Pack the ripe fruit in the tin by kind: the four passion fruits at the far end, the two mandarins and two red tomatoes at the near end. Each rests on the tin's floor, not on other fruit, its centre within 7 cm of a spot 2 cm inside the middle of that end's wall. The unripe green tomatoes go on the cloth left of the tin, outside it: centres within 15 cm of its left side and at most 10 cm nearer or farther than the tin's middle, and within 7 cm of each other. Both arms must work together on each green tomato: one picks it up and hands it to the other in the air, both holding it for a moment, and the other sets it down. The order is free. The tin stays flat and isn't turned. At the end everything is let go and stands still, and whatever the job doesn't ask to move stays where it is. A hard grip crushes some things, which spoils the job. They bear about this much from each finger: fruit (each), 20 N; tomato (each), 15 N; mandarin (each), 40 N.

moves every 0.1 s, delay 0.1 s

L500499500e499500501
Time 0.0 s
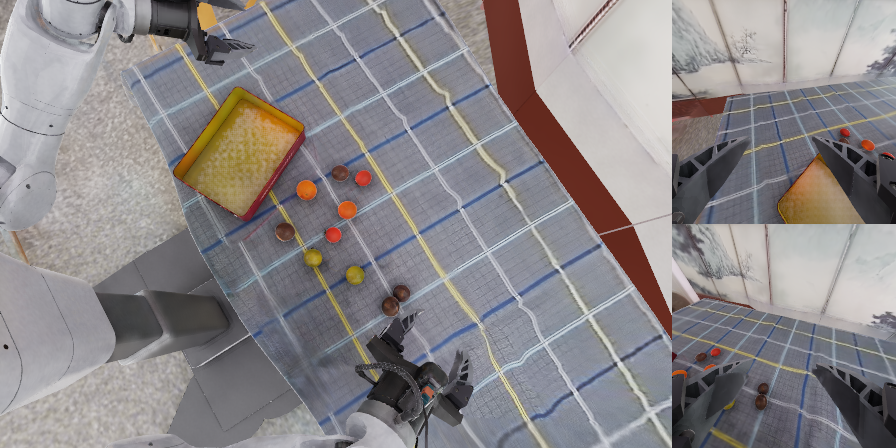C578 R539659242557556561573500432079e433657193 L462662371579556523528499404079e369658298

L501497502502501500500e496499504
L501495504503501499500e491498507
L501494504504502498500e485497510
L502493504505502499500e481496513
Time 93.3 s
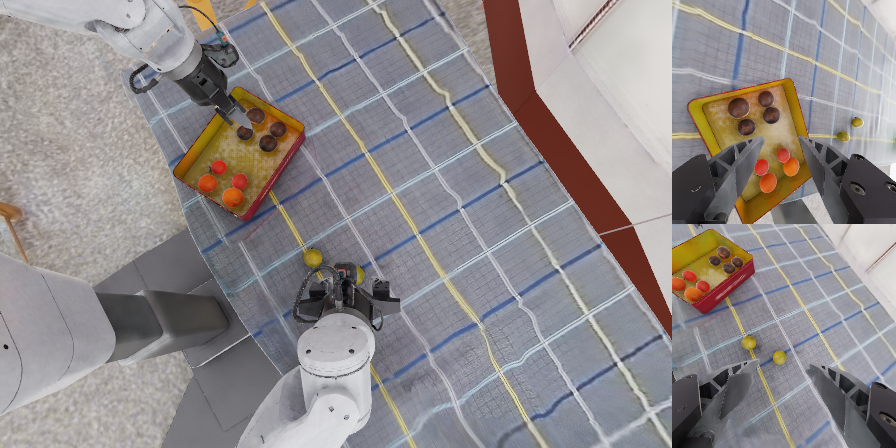C578 R506680263510588547599487503063e454646175 L456690339540589477556456429044e355605355

R481513514489485501500 L504487496492508492500
R482514514489484501500e533482509 L504487496492508493500
R482515514489484500495e533481511 L505487495492508493500
R484517511488485499495 L507485494492508492500
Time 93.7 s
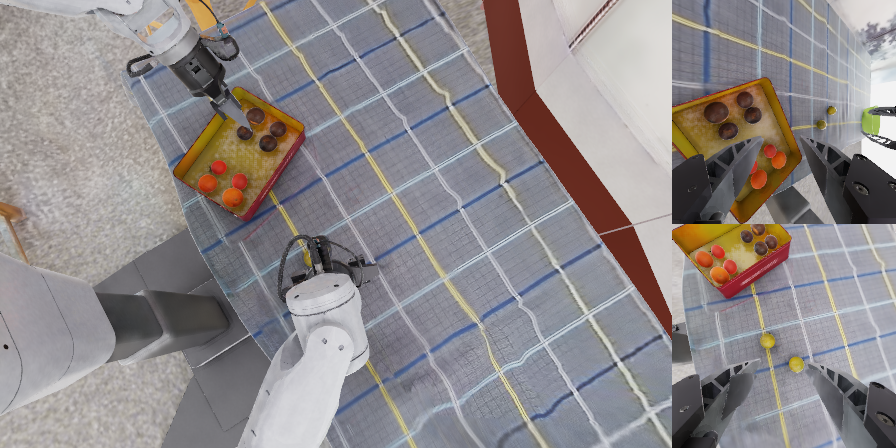C578 R497687269498595531595492529059e466641180 L458684336547578459539440430047e354604355

R484520512490486500494 L507486493493508493505
R486520512492488501500 L506488495494507494505
R489518510493491501500e516489516 L506489495495505495500
R495509506497495500500e516486507 L503493499498502498500
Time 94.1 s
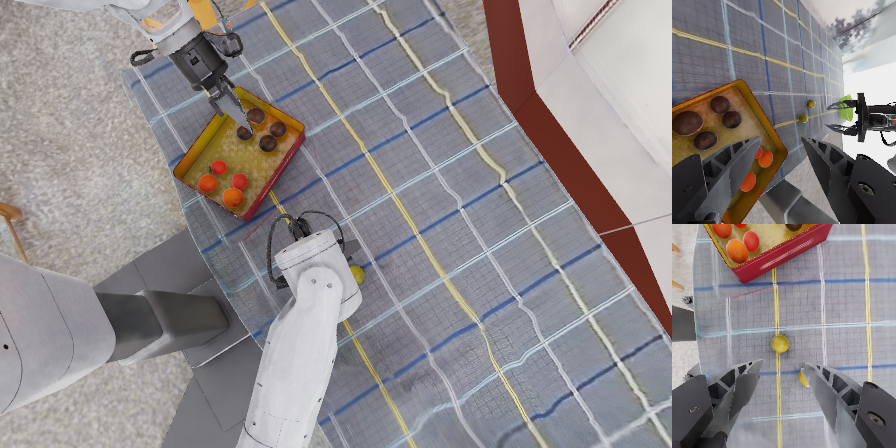C578 R490695274492598519589498546053e472638187 L460679332548569446526430433051e355605355

R502508501498497499500 L503493498499501499500
R501510500498498499500 L504491497
R497511502 L505491496499501499500
R498509503499498500500e507494504 L504492497
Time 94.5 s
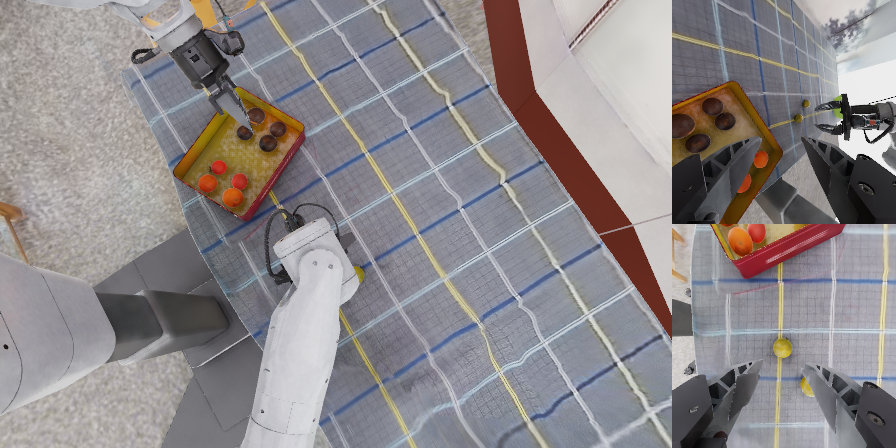C578 R490698274493598516587498549053e475636189 L461677331548568445524429434051e356605355

R498509501e509491503 L504493498500501499500
R503506499498499499500 L503494499e503493502
R502506500 L503494498500501499500e503492503
R500506502499499500500 L501495498
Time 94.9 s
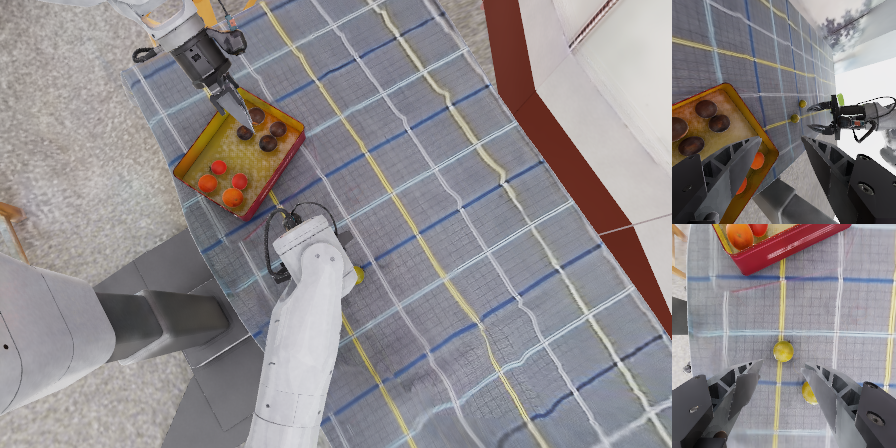C578 R489701275492599515587499550053e477634190 L462675330548567444523429434051e357604356

R499506502 L502495498499501499500
R499504501e506494502 L501496499
Re506493501
R503500498
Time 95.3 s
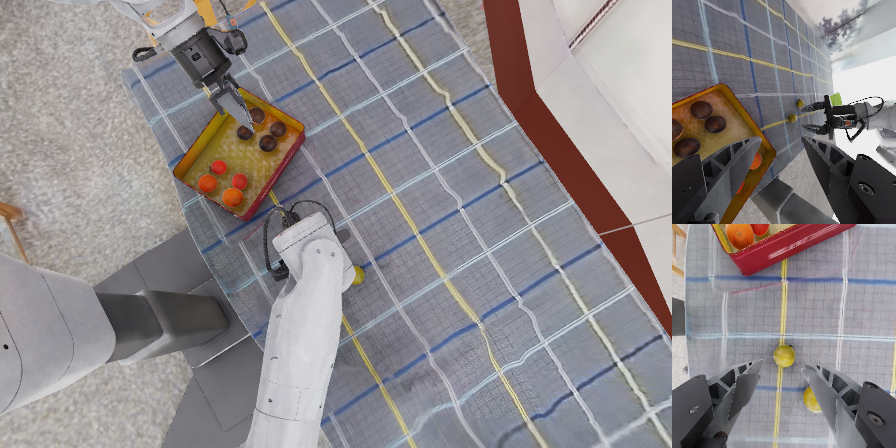C578 R488703275492599514586500551053e477634191 L462674329548566443522428435051e357603356

R502499499
hold
hold
hold
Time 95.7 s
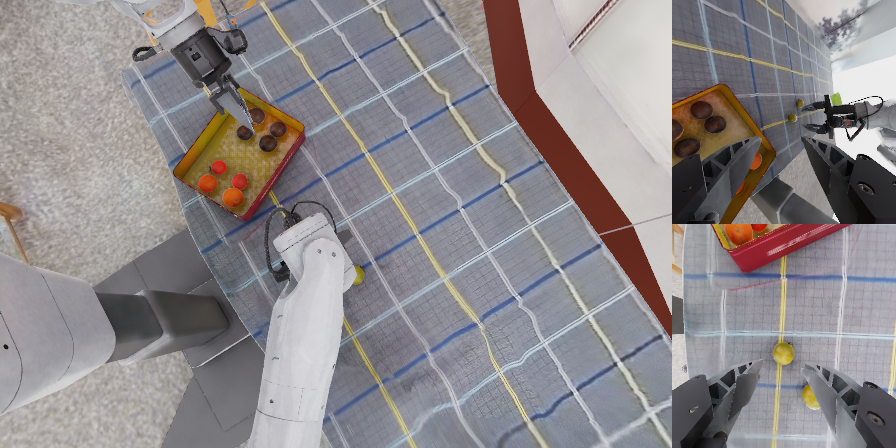C578 R489703275492599514586500551053e478633191 L462673330548566443522428434051e357603356

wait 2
R499510501
R499520501
R495529501499499501495
R494533502499499501495
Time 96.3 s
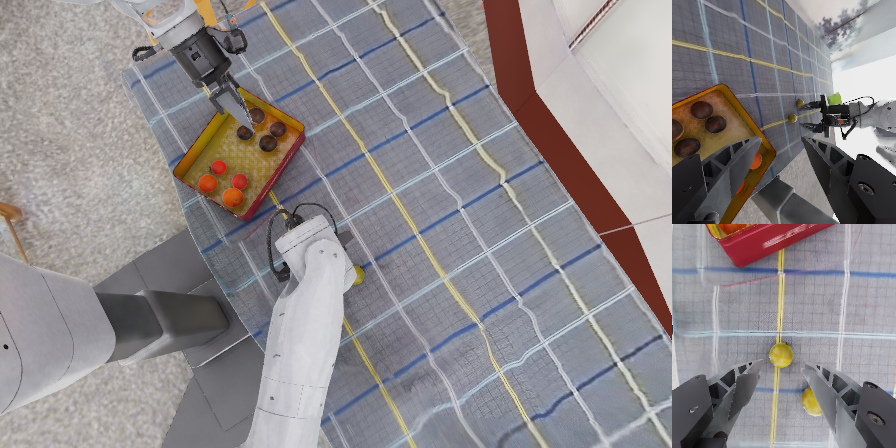C578 R490708275493599514586499551052e477635191 L462673330548566443522428434051e357603356

R495526502499500501495
R496519501499500501495
R498509501500500500495
R497505500500500500495
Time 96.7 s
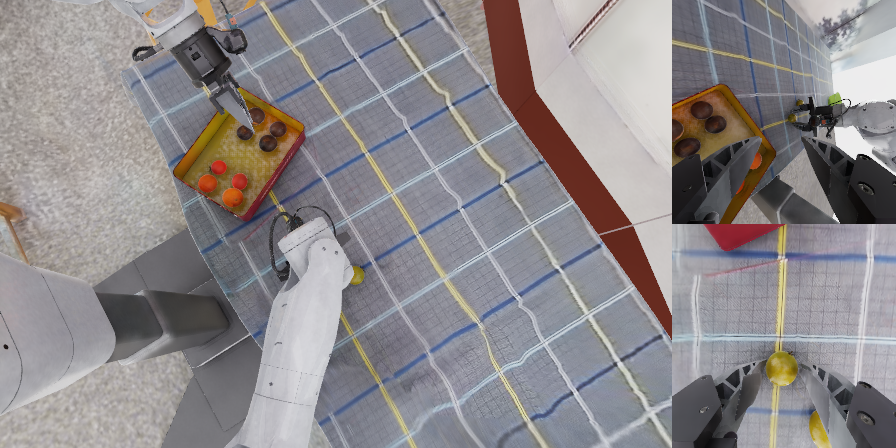C578 R489717276492599513586500551044e474638194 L462673330548566443522428434051e357603356

R498502500500500500495
R499502501500500501495
R499502501500499501495
R499501501500499500495
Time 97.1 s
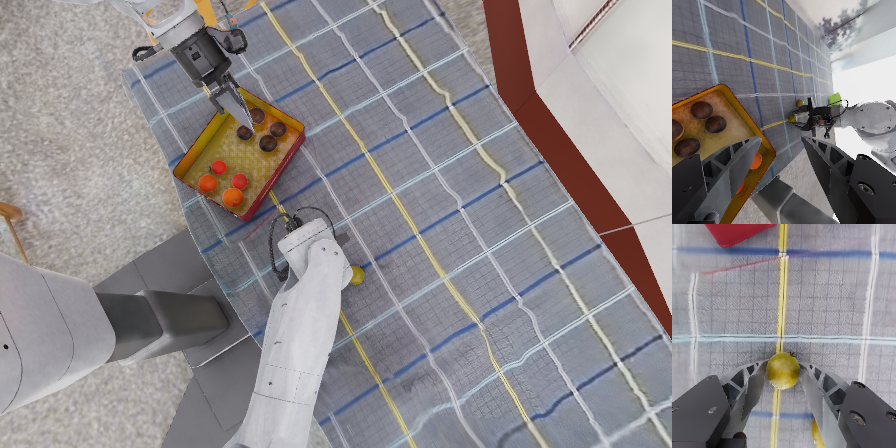C578 R488718276492599513586500551037e474638194 L462673330548566443522428434051e357603356

R498496501500500500495
R499491501500500500495
R500482501500500500495
R502475500500500500495
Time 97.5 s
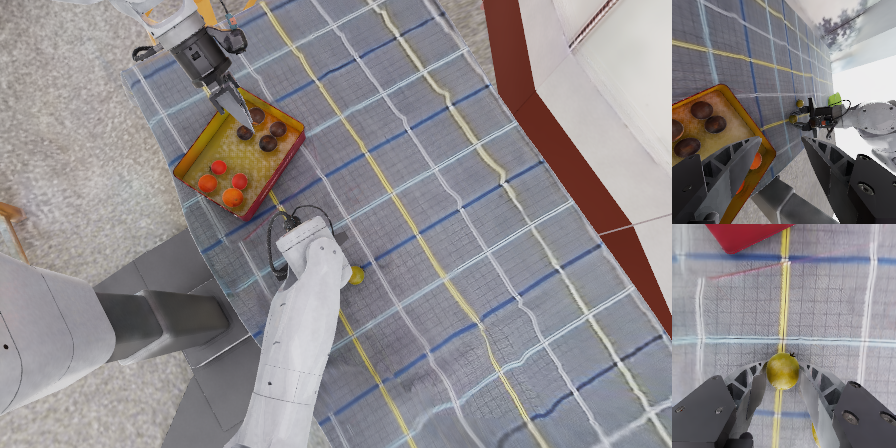C578 R487714276491599513586501551032e475637194 L462673330548566443522428434051e357603356

R502466501500499499495
R502461501500500499495
R503475502501499499508
R503492501
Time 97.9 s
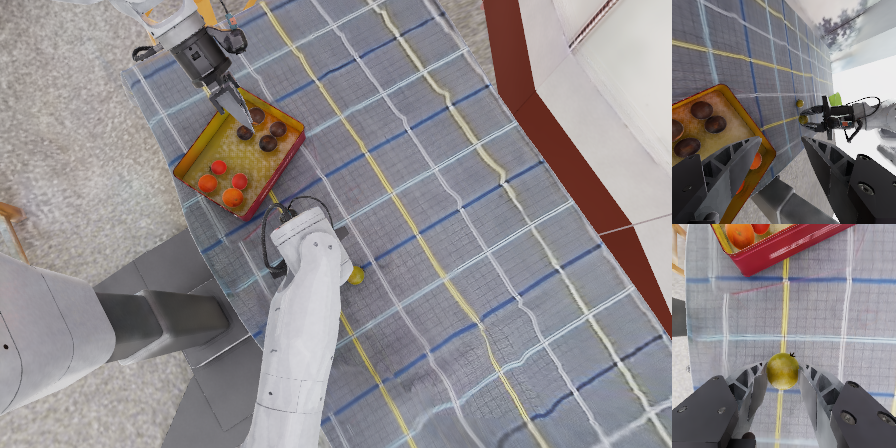C578 R488703276491599513586501551031e478633192 L462673330548566443522428434051e357603356

hold
hold
hold
R497491509506499502500 L501501499
R493482518512499504500 L502502499
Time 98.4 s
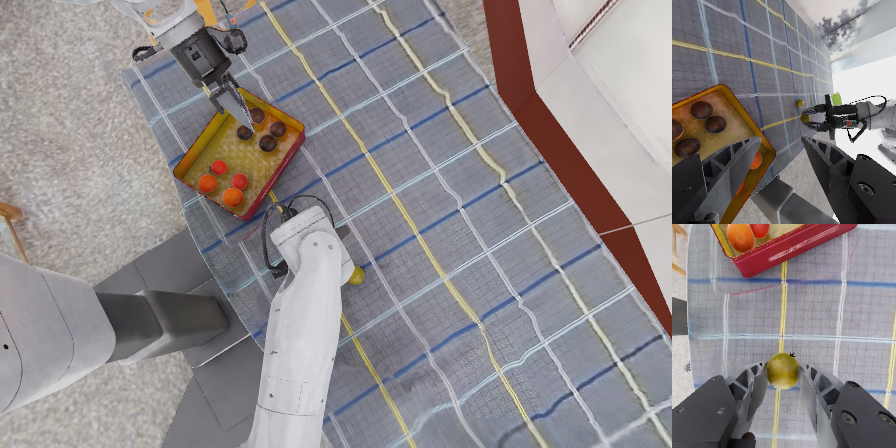C578 R488701277491599515586500552031e478633192 L462673330548567443522428434051e357603356

R493481522515499506500 L502503497
R491484522516499507500 L503504498
R492488522517499507500 L502505497
R491490522517499507500 L502506497
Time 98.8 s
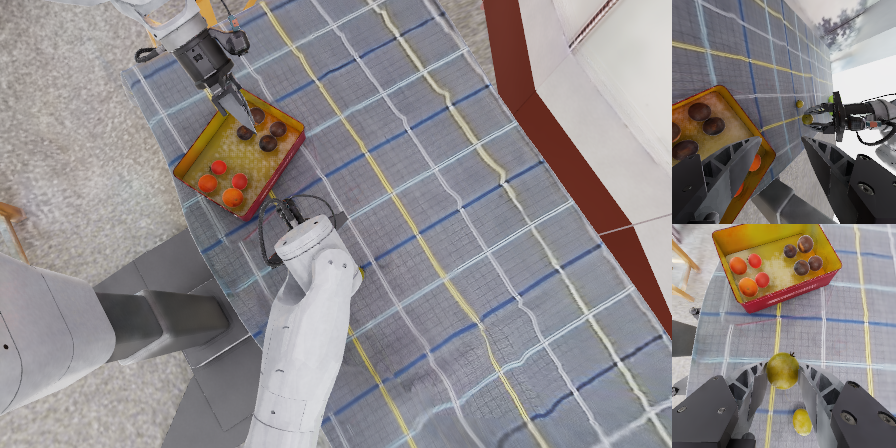C578 R484693288481590539584494554031e474636189 L464674329549566443521428434051e358604356

R490493522517499507500 L502507496
R490496522517499507500 L503507496e505497502
R490499521516499507500 L502507495e505496502
R491501522516499507500 L503506496
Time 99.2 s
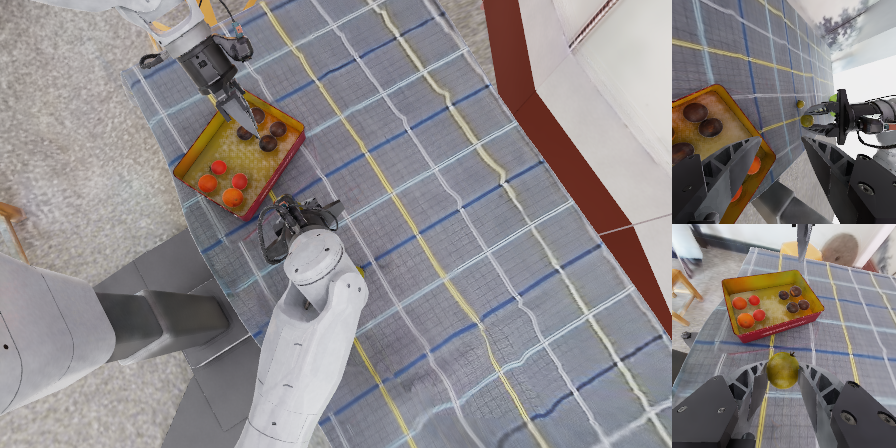C578 R481690298473576559584488554031e468641187 L465676327548567443522428434051e360604356

R490501523516499508500 L504506495
R490502523516500508500 L504507495
R491502523515500507500 L503507495
R491503520513499506500 L502506496
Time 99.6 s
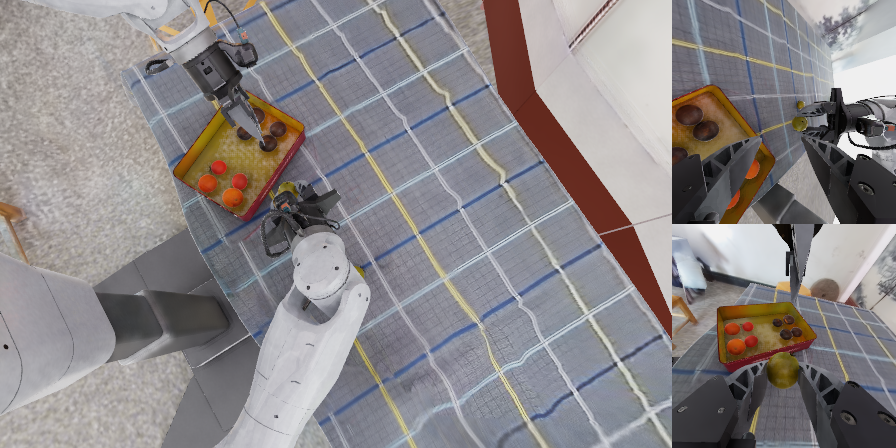C578 R477689306466558573584484552031e464645189 L466677326549566443521428434051e361604357

R493502517510499505500 L502505497
R495502514507500504500 L501505498
R496500512505500503500 L500505498
R496500510504500502500 L500504498e503495502
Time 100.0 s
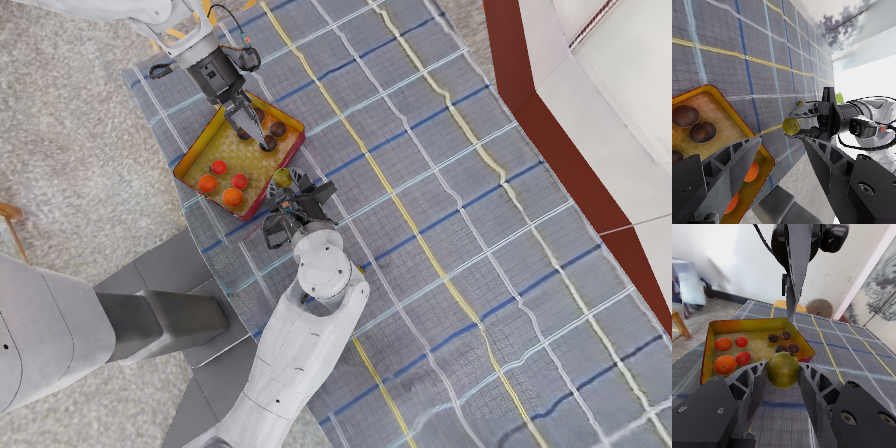C578 R475689313461546580584482551031e461648194 L467679325548566443522428434051e363605357

R497500508504500501500 L500503498e503495502
R498500507503500502500 L500502499
R498501506503500502500 L501502499
R498500507503500501500 L501502499
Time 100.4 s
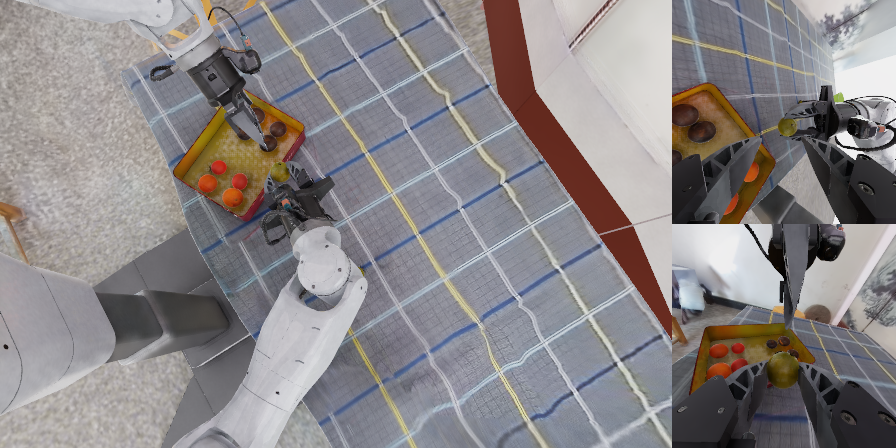C578 R473690316460540582584481550031e460649196 L467679324548567443522428434051e363604357

R498499507503500501500 L501502499
R499499505 L501502499
R500500503
hold
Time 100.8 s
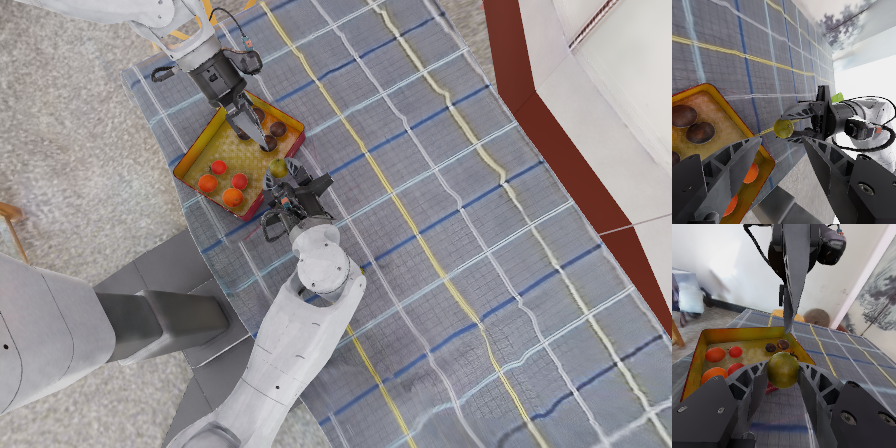C578 R473690318460538583584480550031e459649197 L468680324548567443522428434051e364604357

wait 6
L502504495
L505509490
L507513486501500500500
L508513487
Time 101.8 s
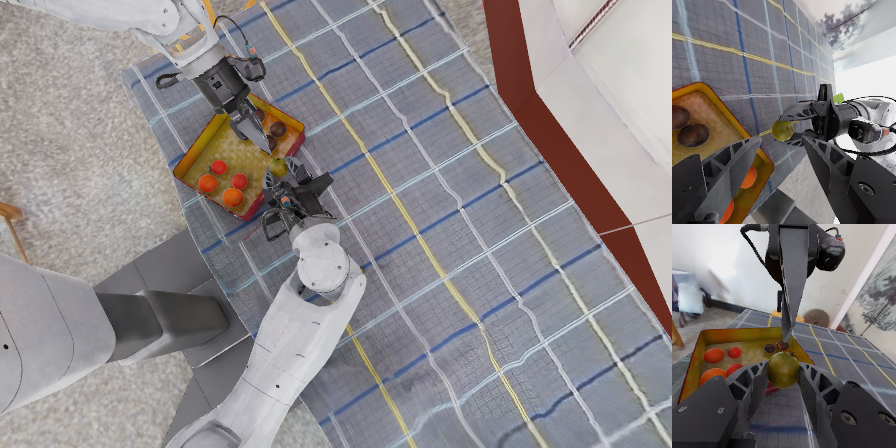C578 R473689318460538583584480550031e459649198 L469682322549567444522428434051e365606357

L506511488
L505509492
L504508494
L504507495
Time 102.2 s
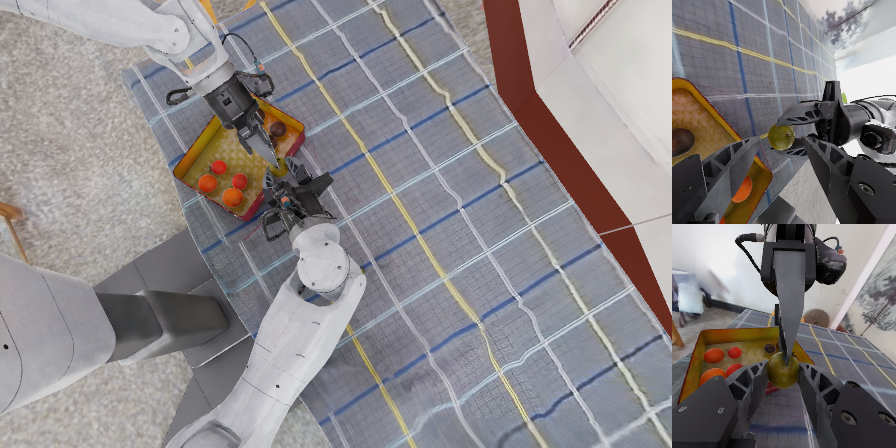C578 R473689318460538583584480550031e459649198 L472687317549567444522428434051e369608356

L503506496
L502505497
L502505497500500501495
L502505497500500501495
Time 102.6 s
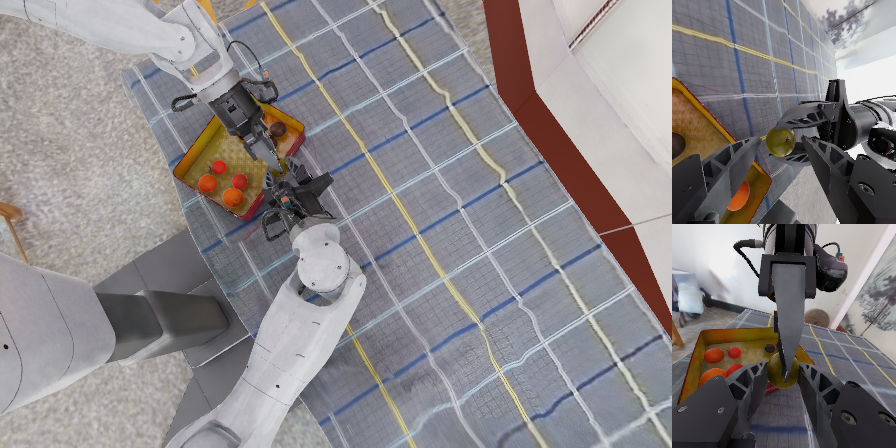C578 R473689318460538583584480550031e459649198 L474689315549567444522428434050e371610356

L502504497500500500495
L501503499500500500495
L500502500500500500495
L500501500500500500495
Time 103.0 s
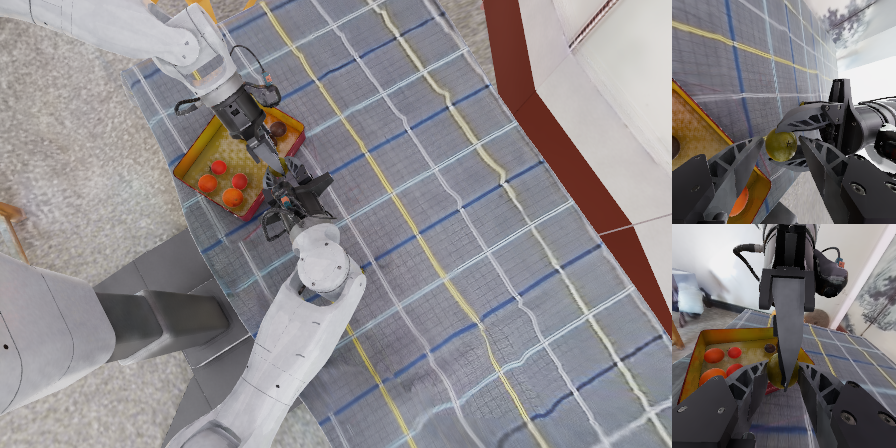C578 R473689318460538583584480550031e459649198 L474690315549567444522428434044e372610356

L500500500500500500495
L500500500501500500495
L500500500501500500495
L500500500500500500495
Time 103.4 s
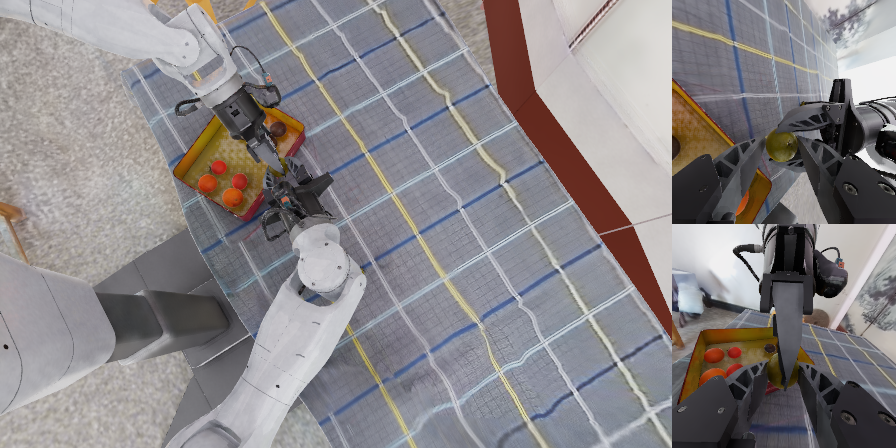C578 R473689318460538583584480550031e459649198 L474690315549567444522428434037e372611356

L500500501500500500495
L500500500500500500495
hold
hold
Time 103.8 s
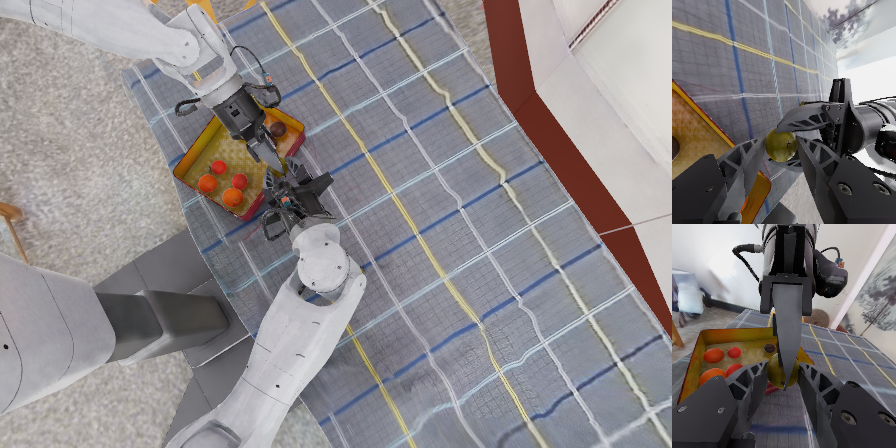C578 R473689318460538583584480550031e459649198 L474690315549567444522428434033e372611356

hold
L499500500500500500495
L499500500500500500508
hold
hold
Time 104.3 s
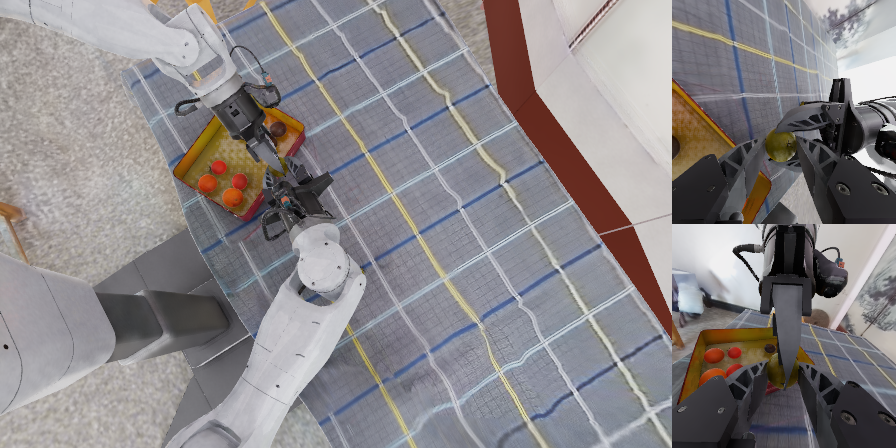C578 R473689318460538583584480550031e459649198 L474690315549567444522428434032e372610356

hold
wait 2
R501500499500500500523
R501500499500500500523
R501499499500500500513
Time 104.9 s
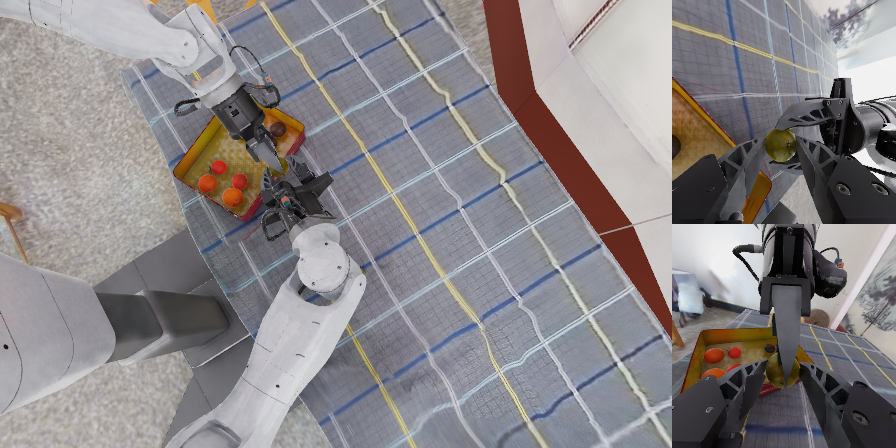C578 R473689318460538583584480550047e459649198 L474690315549567444522428434032e371610356

R501499498
R505495489 L497494505
R509492480 L492488510
R515493472496501499500 L487485516502499501500
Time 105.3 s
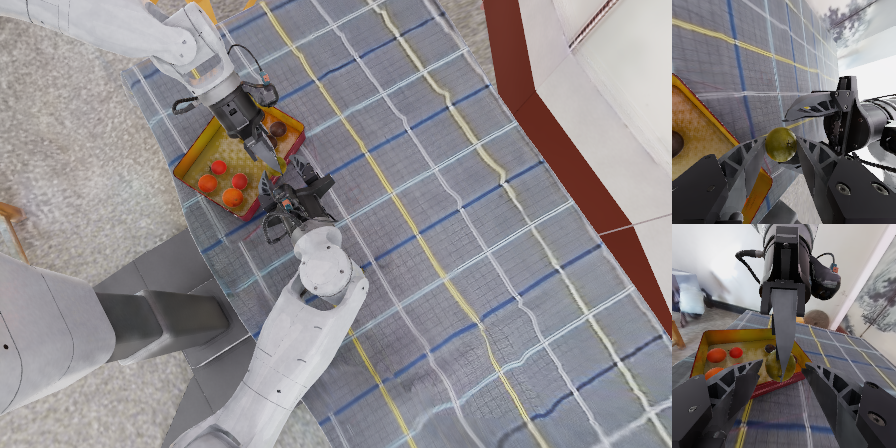C578 R475687314459537583584480550054e460648194 L472688317548567444523428434032e369609356

R517495469491502497500 L483485519503498502500
R517495472491502496500 L483487518504497502500
R516498474491501495500 L479495518506496504500
R517502474489501495500 L475501518508495506500
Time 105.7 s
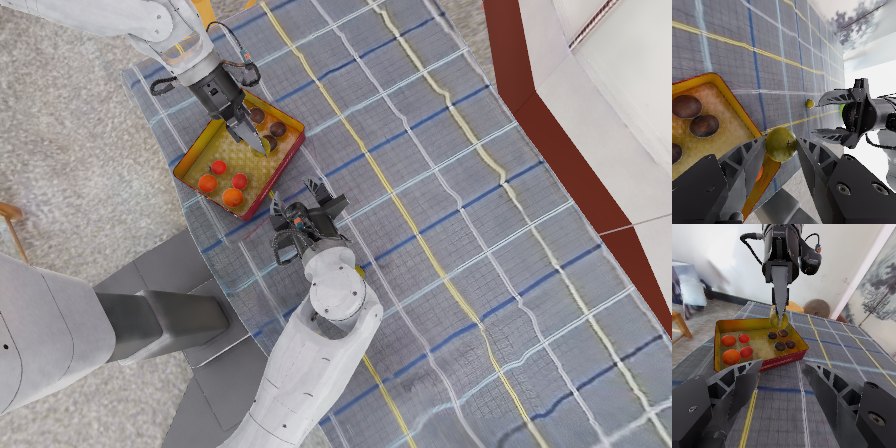C578 R481686303463550579585482550054e463645186 L463685324547573450529434431032e361603357

R518502477488501495500 L474504518508495507500
R519501478487502494500 L473506516509494507500
R519502476486502493500 L473507518510493508500
R514501481490501495500 L479505512507495506500
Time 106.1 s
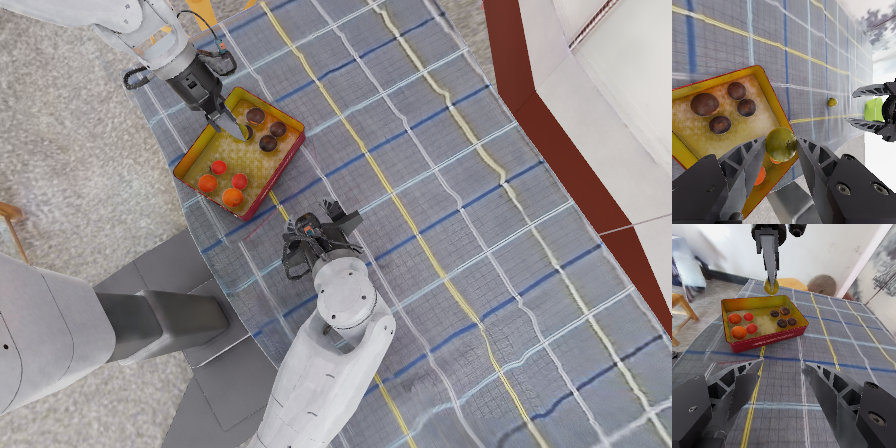C578 R488687294469564570585486551054e467641182 L453688332543583464541447426032e354599356

R514501481489501495500e506494497 L479505513508495506500
R517503477485502494500e509492498 L474507517510494508500
R514499485490501495500 L481504511507495506500
R514500483490501494500 L481504511507495506500
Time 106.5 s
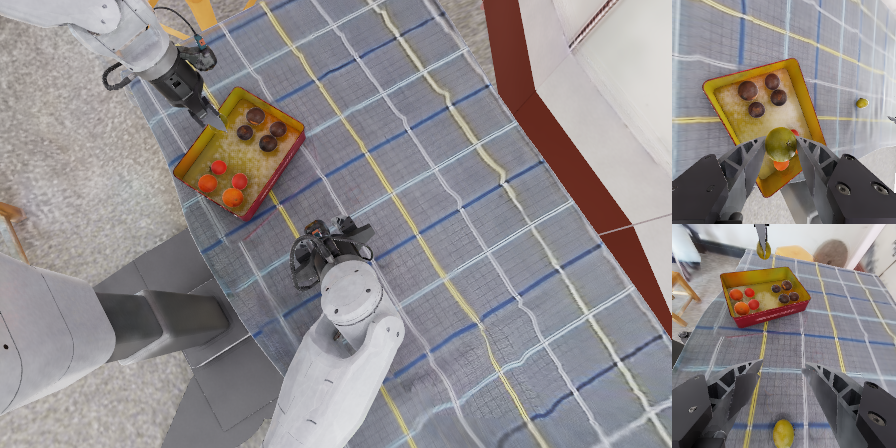C578 R494688286476578558585488551054e470638181 L443690338536591478552461424032e349596355

R516503477486502494500 L475507516510494508500
R514501483490501495500 L480506513508495507500
R515501484490501495500 L480507510507495506500
R517504477487502495500 L474510515509494507500
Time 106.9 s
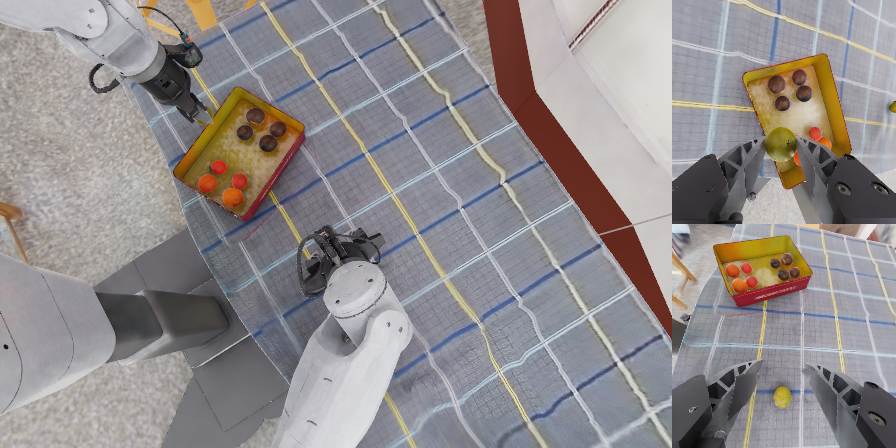C578 R500689278483588545585490551054e474634180 L435693344528596492561476425032e346595354

R516503481489501495500 L475510513507495507500
R515508482490501495500e513484499 L479514512506495506500
R516514480489502495500e513484500 L478520514507495507500
R519516477487502495500 L475524514508495508500
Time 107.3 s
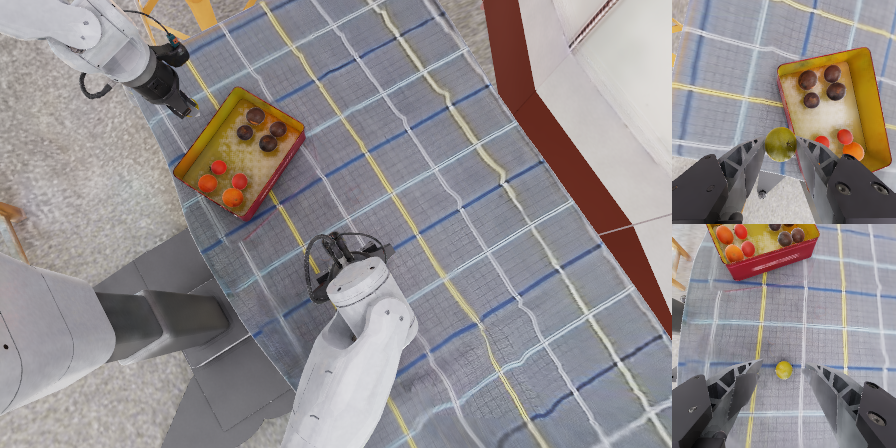C578 R505691270490595531586493551054e478629180 L425698351518598505569491428032e345594353

R511509487492501497500 L485514507504497504500
R504512497496501498500 L492516502501499501500
R502519500497500498500 L496521503
R500521499497500499500 L494523501500499502500
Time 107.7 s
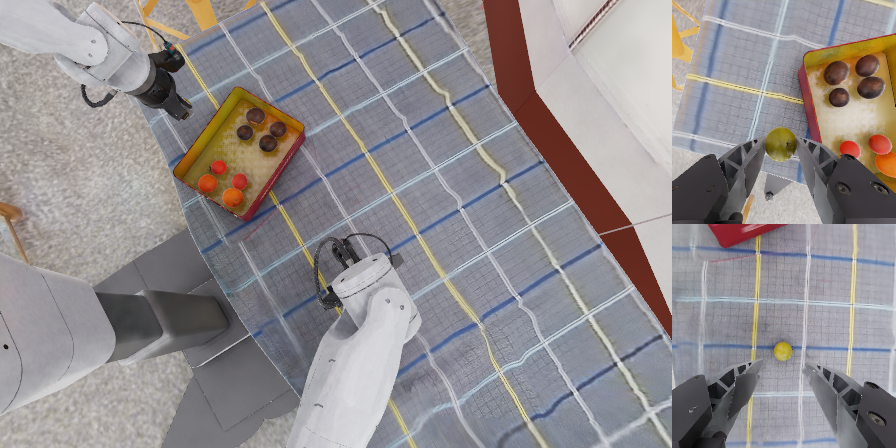C578 R510697265495598521586494550054e480627182 L420705354514598512572498430032e346596354

R499518499497501500500e503498506 L495518502
R499513499497501500500e504496505 L497513502
R502505499 L498511501
R502501500 L500509500
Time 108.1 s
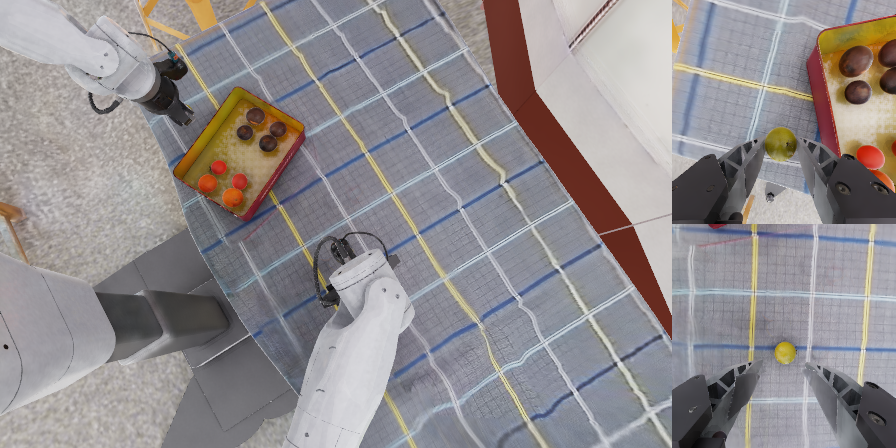C578 R510703265496598517586495550054e481627184 L418712354512599512572500431032e348599354

R501501500 L500508500
L500507500
L500507500
L500507500
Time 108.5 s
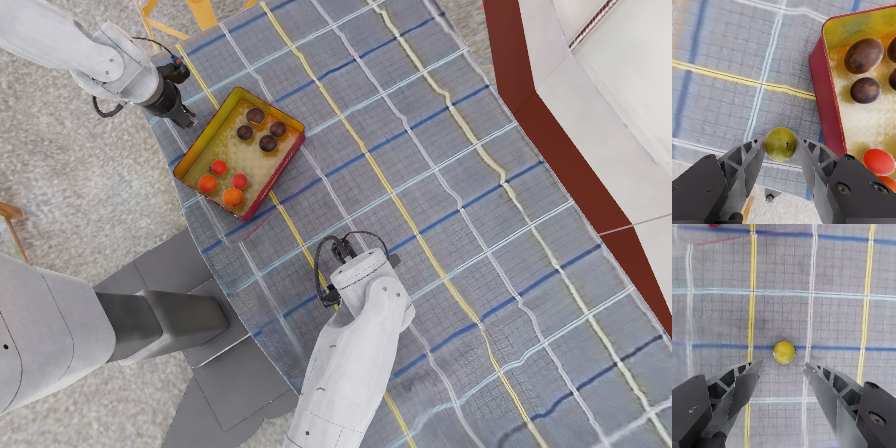C578 R510703265496598517587495550054e481627184 L418715354512599512572500431032e350600354

Re504495499 L500507500
Re504494499 L500504500501500500515
R501499498 L500502500501500500515
L500501500500500500508
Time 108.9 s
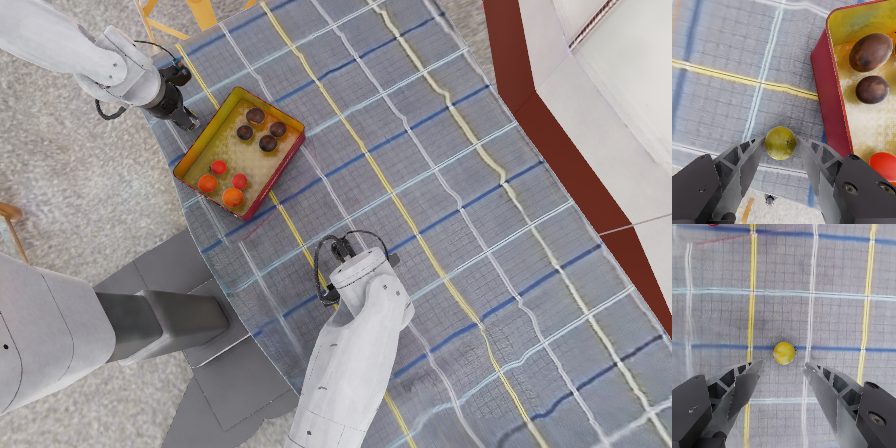C578 R510703265496599517587495550054e482626184 L418717355512598513572500431045e351601355

hold
hold
hold
hold
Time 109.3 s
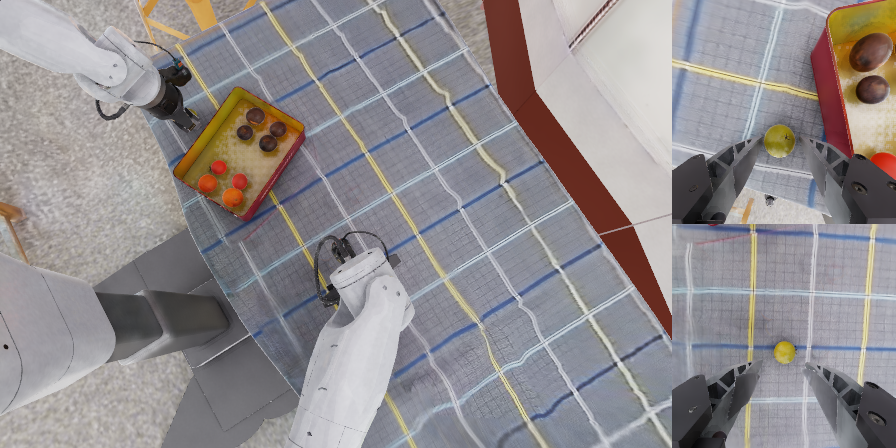C578 R510703265496599517587495550054e482626184 L418717355512598513572500431046e351601355

hold
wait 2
R500507501 L500492500
R500514502 L500484500
R498522503 L503473501
